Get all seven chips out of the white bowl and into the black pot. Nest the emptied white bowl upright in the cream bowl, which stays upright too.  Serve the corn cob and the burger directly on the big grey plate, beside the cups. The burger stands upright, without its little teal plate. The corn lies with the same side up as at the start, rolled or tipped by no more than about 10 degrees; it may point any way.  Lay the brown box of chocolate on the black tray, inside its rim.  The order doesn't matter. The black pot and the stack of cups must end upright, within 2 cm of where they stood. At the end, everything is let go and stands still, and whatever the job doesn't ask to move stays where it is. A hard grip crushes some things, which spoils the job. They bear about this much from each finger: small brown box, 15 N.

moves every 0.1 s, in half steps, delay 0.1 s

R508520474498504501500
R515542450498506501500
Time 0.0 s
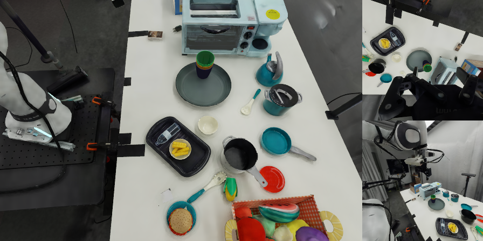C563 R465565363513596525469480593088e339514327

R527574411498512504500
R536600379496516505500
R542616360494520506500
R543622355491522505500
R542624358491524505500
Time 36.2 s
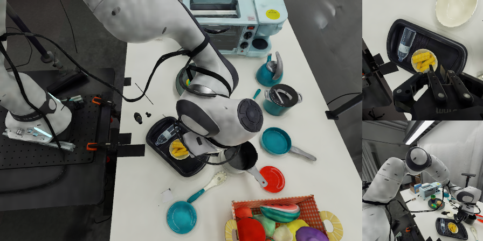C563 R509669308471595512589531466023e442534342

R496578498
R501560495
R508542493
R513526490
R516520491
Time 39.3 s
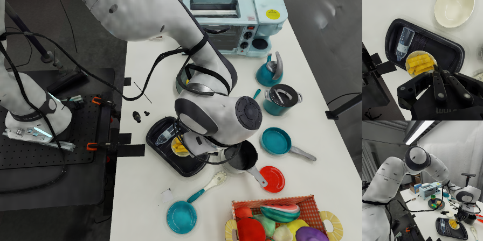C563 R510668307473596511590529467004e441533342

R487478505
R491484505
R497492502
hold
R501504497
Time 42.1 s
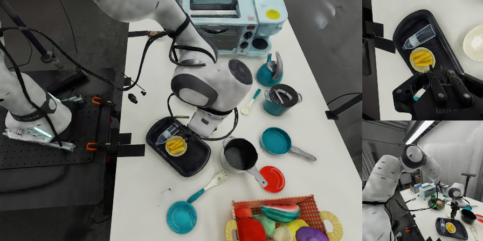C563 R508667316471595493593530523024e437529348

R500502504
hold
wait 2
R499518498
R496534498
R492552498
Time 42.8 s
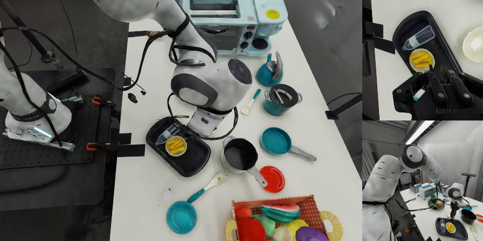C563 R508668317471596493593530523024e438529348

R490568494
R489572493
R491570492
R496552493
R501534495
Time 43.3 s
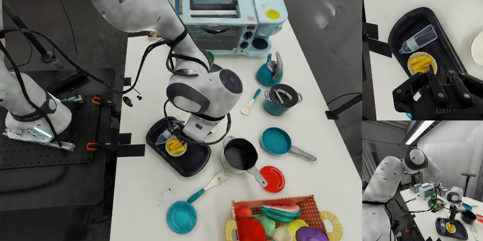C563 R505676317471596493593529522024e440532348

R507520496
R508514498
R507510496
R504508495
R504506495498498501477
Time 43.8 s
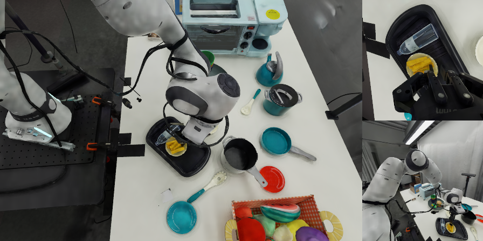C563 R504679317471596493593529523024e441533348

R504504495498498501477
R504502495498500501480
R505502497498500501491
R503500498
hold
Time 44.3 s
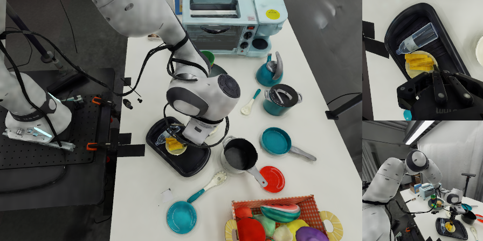C563 R504680316471596493593530523005e442534348

hold
hold
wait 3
R496482498
R496462498
R497436499
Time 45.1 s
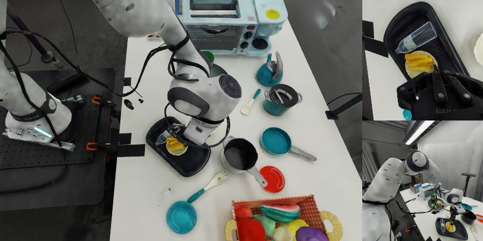C563 R505679316471595493593530523005e442534348

R496412505
R493406508
R490408510
R487430510
R482452508
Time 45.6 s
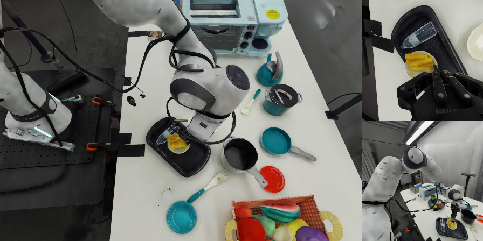C563 R507670315471595492592530523005e439531349

R479470508
R478480506
R479482508
R479482508
R482482508
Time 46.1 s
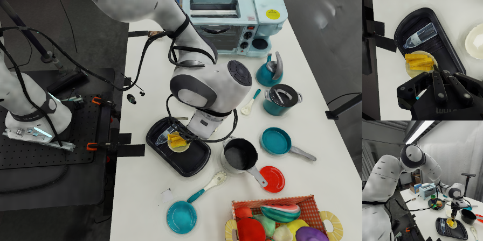C563 R507667315471595492592530523005e437529348

R486482508
R491486505
R497492502
hold
R502504499
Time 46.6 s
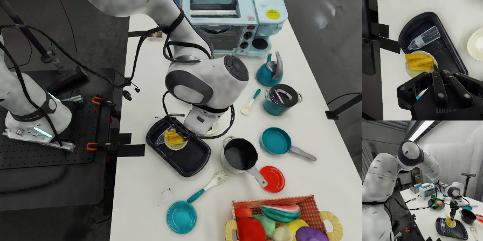C563 R504664316471595493593530523005e434526347

R503506498
R503506498
R505506497
R505506497
R505506497
R505506497
R505506497
R505506497
R506506499
R506504499
R508502498
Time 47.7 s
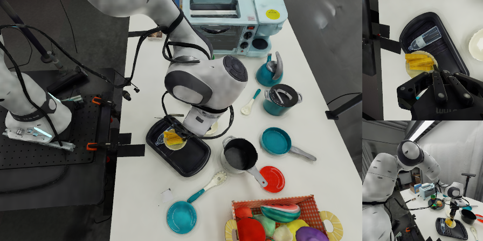C563 R504664316470595493592531523005e434526347

R508500498
R506500499
hold
hold
hold
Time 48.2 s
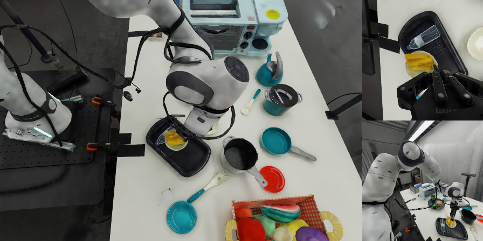C563 R505665316471595492593530523005e435526347

hold
R519486493501508497496
R539472487501516495496
R572454477504530491496
R594442471507542489496
R615436463512556484496
R631438459512564481496
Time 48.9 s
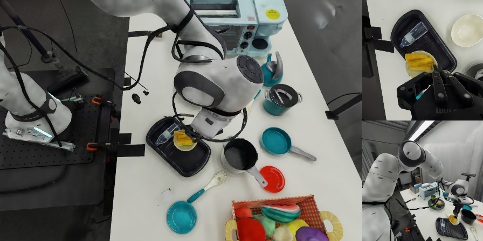C563 R515658312476597497597524509005e436527345

R641446455511572480496
R646454457511574480496
R652468458511576480496
R654476459511574480496
R657492460512570481496
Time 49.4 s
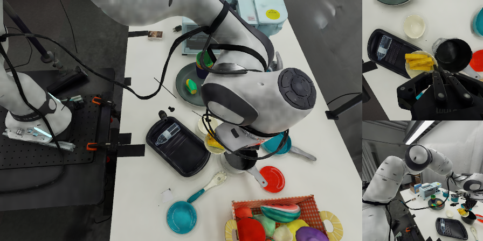C563 R540647302495599510594509466005e442534338

R657502460512566481496
R640522467513556486496
R626538473510546490496
R582532490505528472496
R549520504501514453496
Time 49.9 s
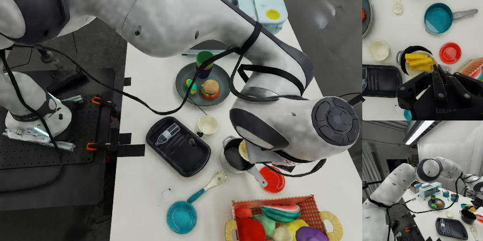C563 R564647293512598514575501434005e451547331

R515504514495504436496
R479492524492500431496
R444482528491498433496
R429474529492496442496
R423474524492496458496
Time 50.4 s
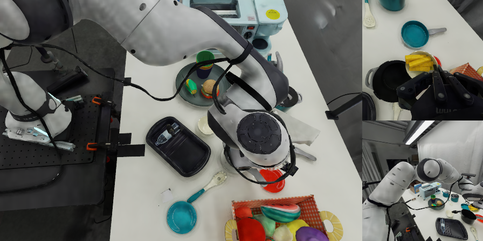C563 R574651292551585510564469430005e449544331

R430472515493496467496
R442474511492496474496
R448480510491496473496
R452486509490496476496
R450490510488496468496
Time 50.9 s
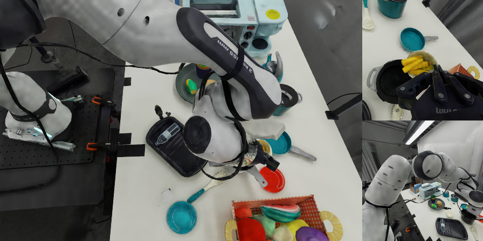C563 R568649294570571507555453431005e444537325

R449492511489496460496
R448490514489496453496
R446488506486498448496
R439488503484500449496
R437488507484500449496
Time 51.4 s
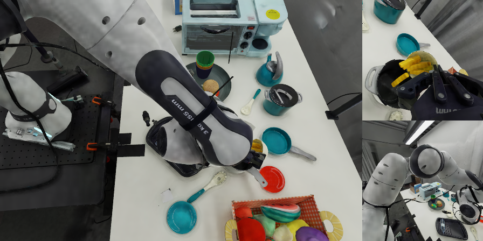C563 R564650295587549506540437434005e441534323

R437488511485500451496
R437488511486502452496
R441490506488502459496
R446494503488504463496
R459498496490504476496
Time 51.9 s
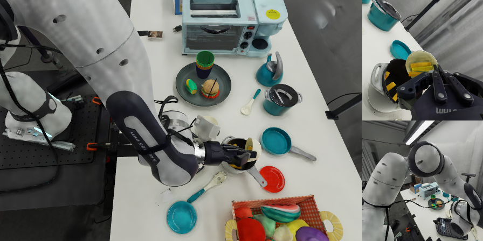C563 R558649297598520505519424437005e441534322

R468502493492504486496
R477502492493504495496
R482498492494504497496
R484498493495506499496
R483498494496506500496
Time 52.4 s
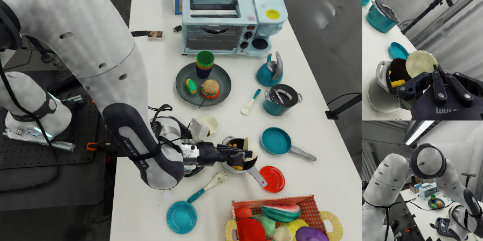C563 R555649297599512505512422439005e442535321

R484500496
R486498499
R492494502
R496492505
R499490505
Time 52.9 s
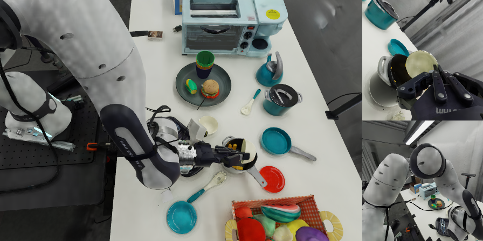C563 R553650296599512502511421440005e442535321

R499492503
hold
hold
R501504497
R502506499
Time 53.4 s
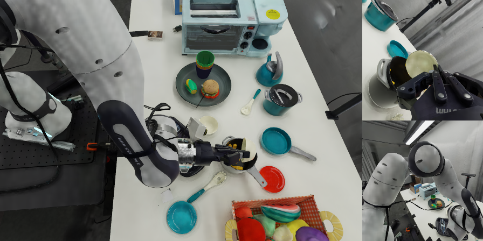C563 R553648297599512502511421440005e440533322

R502506499
R502506499
R499480505497494511496
R498456513495490524496
R487442542487480549496
R480430569484472567496
R474442587480468581496
R470460591477468585496
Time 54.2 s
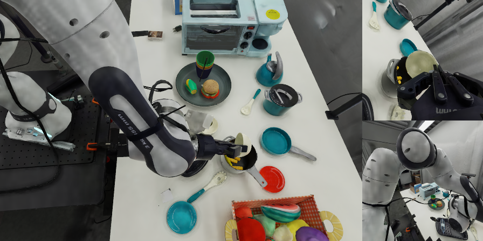C563 R550645302592538510537423448005e434526326

R473490578480472574496
R488510555481478559496
R493526536485484550496
R496534530486486547496
R500534528488486544496
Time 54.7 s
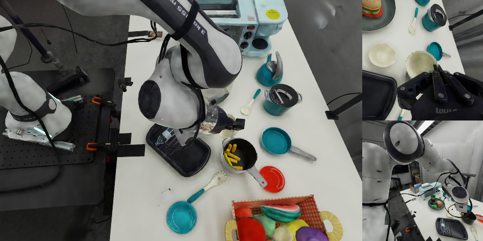C563 R545640316565574517575443467005e426519333

R491542533487486549496
R487548542486484556496
R481548539489486553496
R475558545485482566496
R477566548480478577496
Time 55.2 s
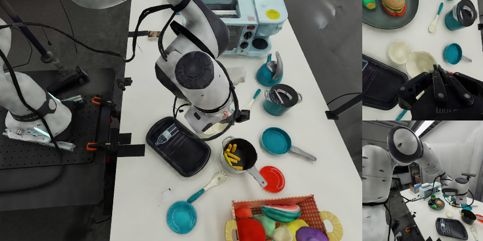C563 R542645324538591516592465481005e428520339

R484576548474474587496
R493588548469472590496
R504598535469474583496
R511604523470476573496
R520586502477484548496
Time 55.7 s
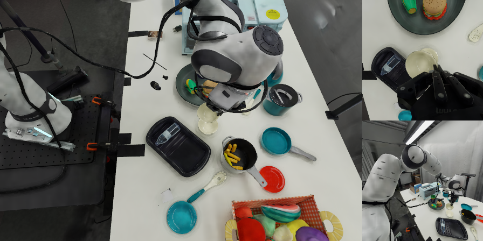C563 R534655337486599509599514500005e438530347

R522562490482490529496
R519536482487496514496
R512514481492498509496
R507502484492500507496
R504502486495500507496
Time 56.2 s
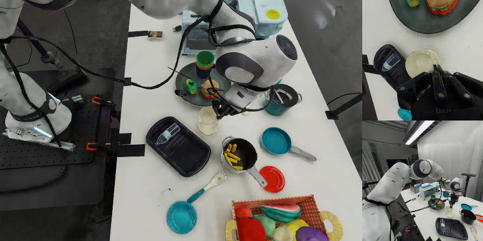C563 R536663337472596501596528504005e448544350

R506506490496500505496
R506510494
R503512498
R501508502
R500502504
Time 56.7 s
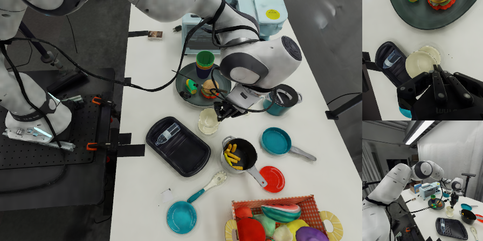C563 R536664335470595499595530503005e450546350

R500498504
R499494505
R498494504
R497496502
R496496500
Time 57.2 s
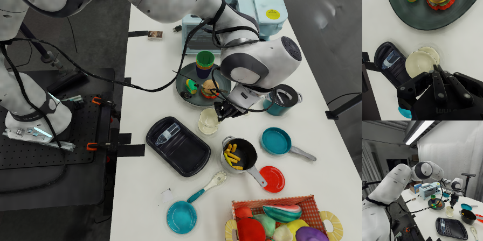C563 R537664336470595499595530504005e450547350

R496496500
R496496500
R497496502
R497496502
R497496502
R496496500
R496498500
R495498499
R495500499
R495502499
hold
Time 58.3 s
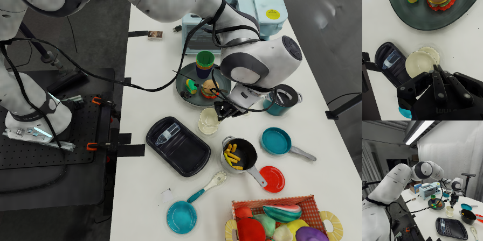C563 R537664336470595499595530503005e450546349

R497520502
R495538503
R498558504
R504576500
R512580497
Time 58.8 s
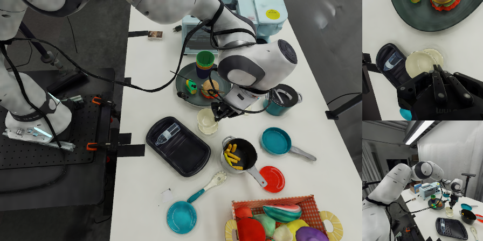C563 R534667337468595499595532504005e450547350

R516578495
R520560495
R521542497
R524526498
R524524498
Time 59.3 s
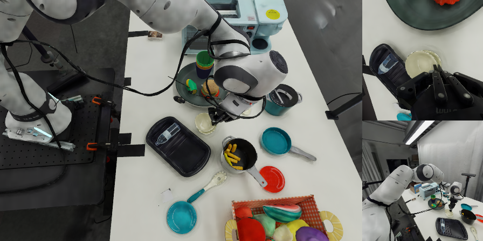C563 R533675336468595499595532504005e451550350

R524524498500500496516
R524524498500500496516
R522522499500500496515
R519518501
R512510500
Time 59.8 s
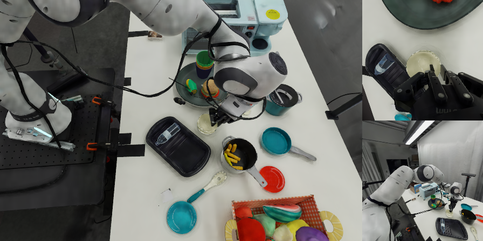C563 R534677336469595498595531504021e452551350

R507502500
R503494498
R502492499
R499492498
R495494499
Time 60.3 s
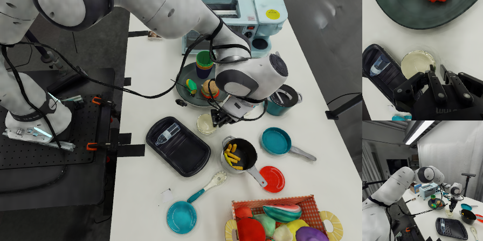C563 R536678336470596498595530503021e453554350

R491496501
R492496502
R492496502
R492496502
R492496502
R492496502
R494496501
R496496500
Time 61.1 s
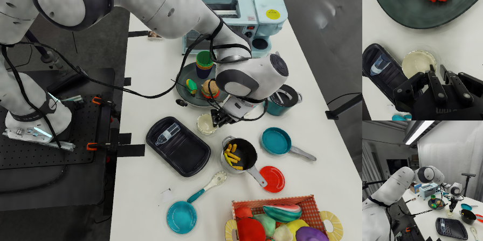C563 R536678336470595498595530504021e453554350

R496496500
R496498500
R496498500
R496498500
hold
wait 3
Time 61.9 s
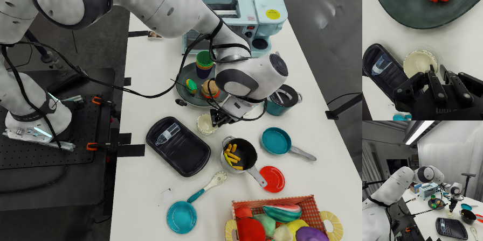C563 R535678336470595498595530504021e453553350

hold
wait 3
R511470503
R517438506502496499500
R489412541507482500540
R457394573511468503540
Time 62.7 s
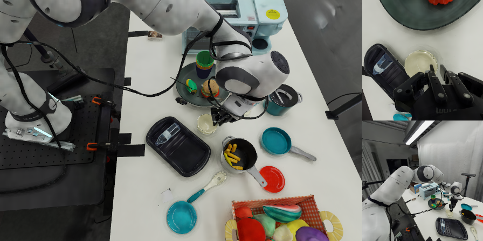C563 R536674337470595499595530505022e451550351

R423398607515454503540
R397406625515444503535
R381422634518438503525
R380432632520432502516
R386442631522430499506
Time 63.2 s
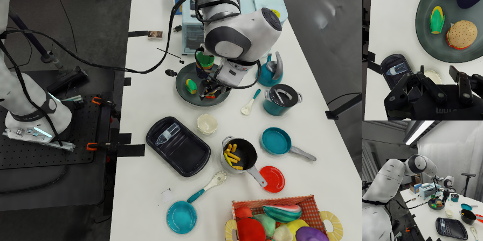C563 R524658359468595502588529536066e441535355

R395450626523428496500
R402456626523426496500
R408460628523426496500
R417466632523426496500
R423472635522428494500
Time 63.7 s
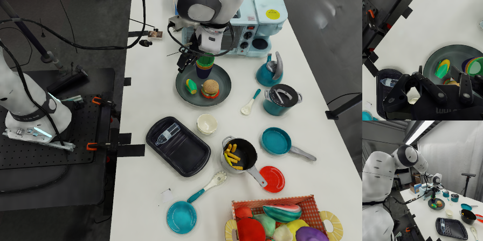C563 R503649388465594503561520576068e428523358

R431478637522432494500
R436484641521434492500
R443490644519440493500
R447494648519444493500
R452500653515458494500
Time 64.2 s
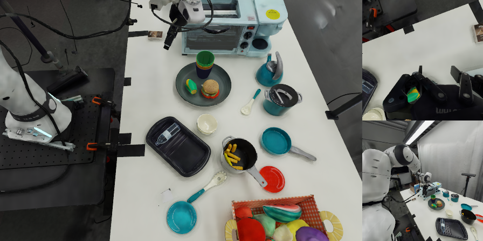C563 R485645417464593502523506597068e421520362

R461504659511472496500
R469512666507486496500
R477522675503496498500
R497526631
R517526585499506498500
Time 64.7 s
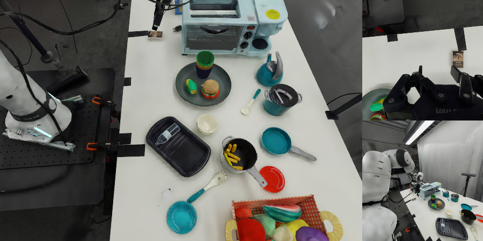C563 R471644444465594501504500600068e419522370

R534522543499508498500
R543514522499508498500
R541510515501510497500
R539506515501508497500
R531506514499506498500
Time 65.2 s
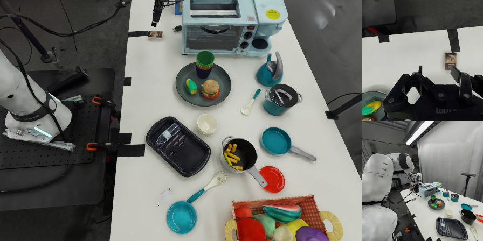C563 R471646450465594501505500600068e421526374

R523504512
R512502509
R502500503
hold
R495496496
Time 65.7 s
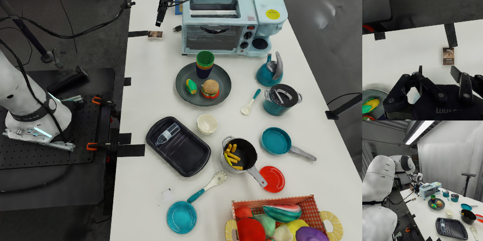C563 R475648453466594503508500600068e423528375

R493494495
R493496495
R495496496
R497496495
R498496497
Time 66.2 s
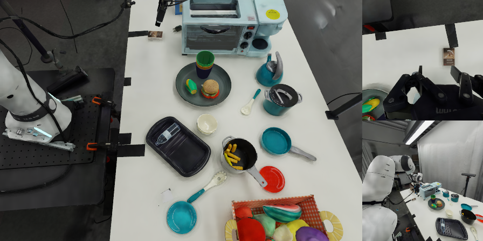C563 R474648452466594502507501600068e423528375

R498496497
R498496497
R498496497
R498496497
R498496497
R498498497
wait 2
R498518508e507508505
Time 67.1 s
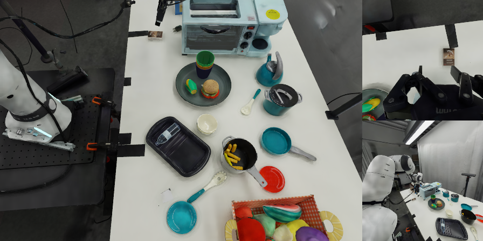C563 R474647452466594502507501600068e424529376

R491560536497498499500e528538521
R483610575e554580541
R476654614e575620554
R478672633505502501500e587646558
R489648620508506502500e578638547
R505602585509508504500e558604529
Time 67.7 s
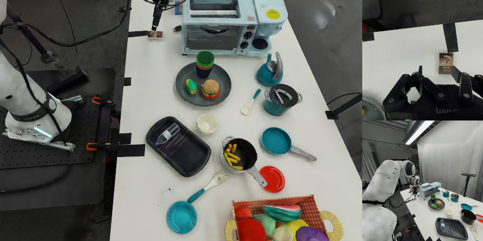C563 R467663463467594497504504600068e429537380

R522554554508508502500
R529520534508506502500
R527506526507504500500
R518506522507504500500
R510510517
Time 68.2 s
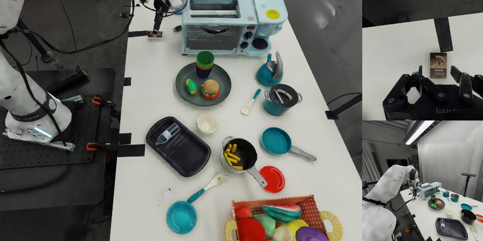C563 R467672470466594500506502600068e434547383

R507514512
R506514510
R505512509
R503506505
hold
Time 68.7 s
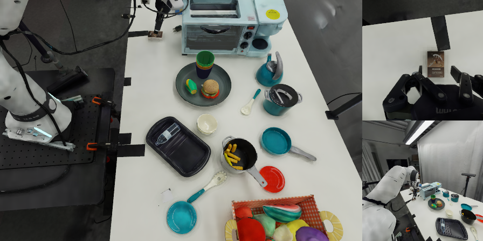C563 R468673472465594502507500600068e436549383

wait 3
R498514501
R496526505
R490544506
R484558505
R483560503
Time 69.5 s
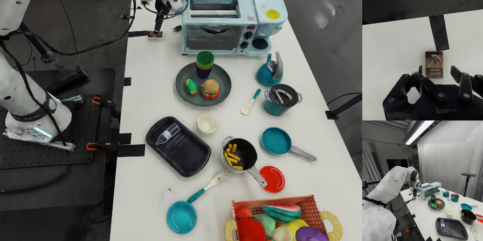C563 R468676473466594503508500600068e436551384

R482552501
R488532503
R492514502
hold
R498496501
